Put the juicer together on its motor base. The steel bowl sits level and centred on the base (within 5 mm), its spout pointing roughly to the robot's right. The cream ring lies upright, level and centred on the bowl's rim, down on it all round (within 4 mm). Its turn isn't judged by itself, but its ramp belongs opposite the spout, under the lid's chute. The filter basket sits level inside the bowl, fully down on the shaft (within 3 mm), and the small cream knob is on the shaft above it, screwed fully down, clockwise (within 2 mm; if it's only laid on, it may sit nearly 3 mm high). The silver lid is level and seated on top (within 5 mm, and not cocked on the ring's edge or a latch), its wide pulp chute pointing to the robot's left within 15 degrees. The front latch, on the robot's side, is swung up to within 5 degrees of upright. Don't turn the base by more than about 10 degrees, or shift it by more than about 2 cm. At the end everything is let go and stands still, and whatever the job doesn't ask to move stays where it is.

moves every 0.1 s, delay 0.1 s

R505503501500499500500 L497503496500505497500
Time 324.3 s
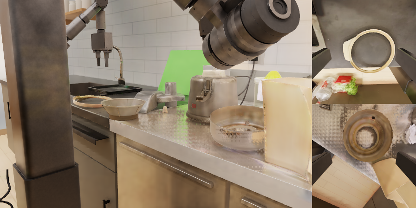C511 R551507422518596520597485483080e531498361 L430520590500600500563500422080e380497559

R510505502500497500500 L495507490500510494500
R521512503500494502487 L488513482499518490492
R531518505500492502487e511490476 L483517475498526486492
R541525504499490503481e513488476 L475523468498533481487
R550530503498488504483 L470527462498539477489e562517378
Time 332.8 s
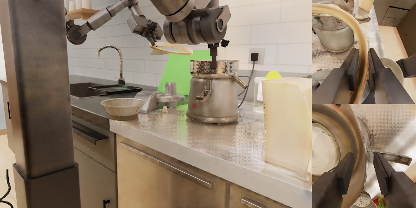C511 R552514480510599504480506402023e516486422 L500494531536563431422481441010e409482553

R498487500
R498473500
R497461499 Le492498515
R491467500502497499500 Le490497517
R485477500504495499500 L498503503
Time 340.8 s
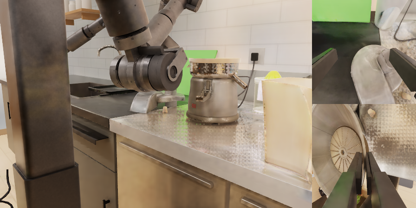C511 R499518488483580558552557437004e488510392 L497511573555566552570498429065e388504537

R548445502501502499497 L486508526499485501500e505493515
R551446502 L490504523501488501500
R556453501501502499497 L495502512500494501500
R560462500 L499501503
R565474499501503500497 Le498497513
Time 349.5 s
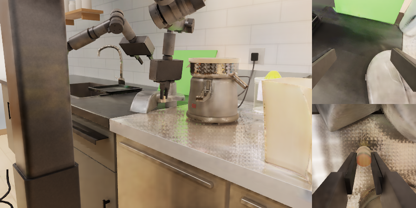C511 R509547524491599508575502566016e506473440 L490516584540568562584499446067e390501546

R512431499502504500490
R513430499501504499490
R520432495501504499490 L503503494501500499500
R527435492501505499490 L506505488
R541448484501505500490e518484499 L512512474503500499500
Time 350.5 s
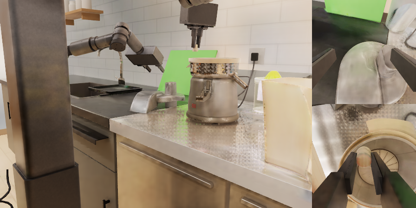C511 R542496508493599509583500556016e525460437 L503525561544558569585498447067e395502531

R541500480501504501490 L520517464503501498500e512498464
R529506486 L515516476502501499500
R515511492e499505497 L511512494
R505514497e492508501 L509510505
R500509500 L504504505
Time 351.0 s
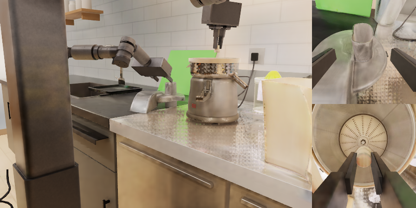C511 R559498500493599510585500552016e532461431 L511534548547553571584498446067e400502519

R500503500 L501500502
hold
Le500501495
Le500501495
hold
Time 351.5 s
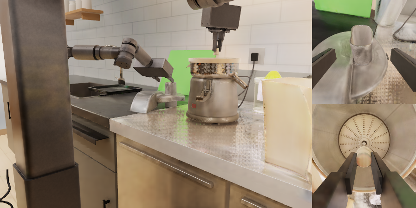C511 R558500500493599510585501552016e531463431 L512534549547552571584498446067e401501519

hold
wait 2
R499504502 L502503504500499501500
R499508503 L505505509
R497516504 L510509517501498500500
R497523505 L514513524501497500500
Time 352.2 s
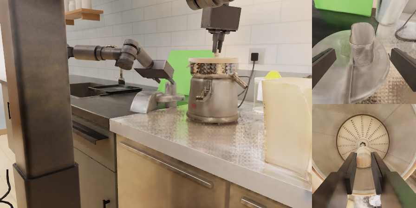C511 R558502501493599511586500552016e530463432 L513537552545553572585499447067e402500519

R497520502 L513511522
R498514500 L510509518
R500507500e493503502 L508507514
Re494501504 L506505511
R497500501 L503502505500499500463
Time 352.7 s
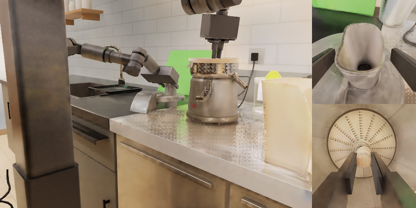C511 R558509502493599510585500552016e527466431 L519543561544553573586500449067e407496522

L501500502500499500463
L501500500500500499482
L500499500500500500487
L500500500500500500487
L501500500500501500487
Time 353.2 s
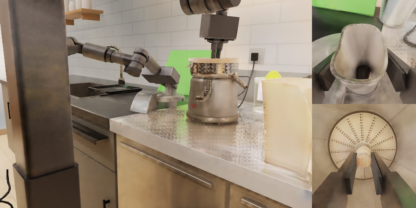C511 R558509502493599510585501552016e527466432 L520543561543553573586499449044e409495523

hold
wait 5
R500502500
R499503499
R499505499
R500506500
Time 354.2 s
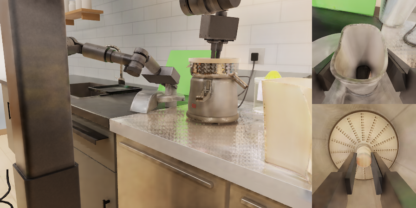C511 R557510502493599511585501552016e526467432 L520543561544553573586499449044e408495523

R500506500
R500506499
R500503499
hold
hold
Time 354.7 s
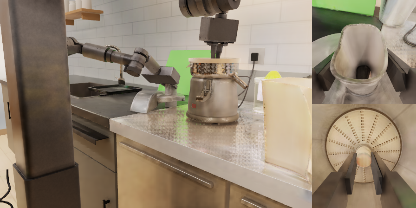C511 R557512502493599511586501552016e526468431 L520543561544553573586499449044e408495523

hold
R500501500500500500514
R500501500500500500512
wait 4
R500500501494500496500
R500500501488500492500
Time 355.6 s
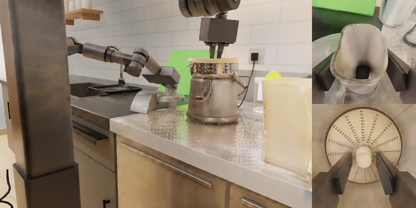C511 R557513501494599508586501552028e526468432 L520543561544553573586499449044e408495523

R498498502492500495471
R499497502498500499471
R499499500500500500483
R500500500500500500483
R500501500500500500483
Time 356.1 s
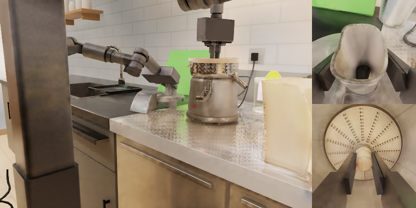C511 R557512502500600500586500552017e525463436 L520543561544553573586499449044e408495523

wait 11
R500503500
R500504500
R500503500
hold
R500501500500524500490
R500501500500548500490
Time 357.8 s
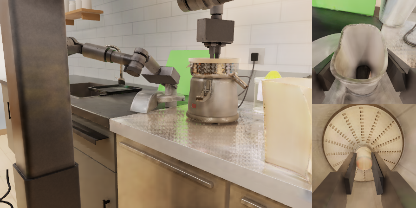C511 R557513502500600500590500544017e524464436 L520543561544553573586499449044e408495523

R499501501500552501490
R498501501501551501490
R498501501501551500490
R499501500500552500490
R498501500500552501490
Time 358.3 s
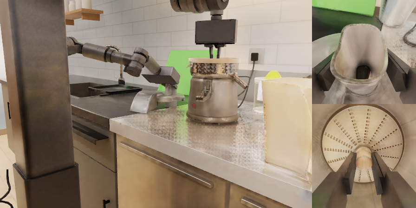C511 R557514502500600500585500447017e520464438 L520543561544553573586499449044e408495523

R498501501500552501490
R498501501500552500490
R501504500500579500490
R498504501501576500490
R498503501501568501490
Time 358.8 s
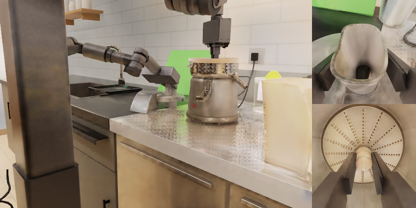C511 R557514502500600500522500402017e516463440 L520543561544553573586499449044e408495523

R501504499500595500490
R502506499500622499490e489502504
R499506500500619500490e489502503
R500500500500500500490
R500500500500500500490
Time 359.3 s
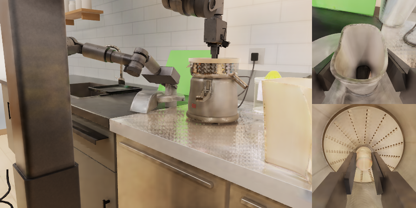C511 R557513502500600500459500409017e515463441 L520543561544553573586499449044e408495523

R503500498500520500490
R503501499500512499490
R500501500500503500490
hold
hold
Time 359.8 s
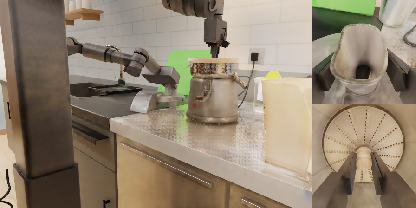C511 R557513502500600500451500413016e515463440 L520543561544553573586499449044e408495523

R500500500500500500514
R500500500500500500514
R500500500500500500507
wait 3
R501496500500495500500 L500493500
R500491500500490500500 L500487500
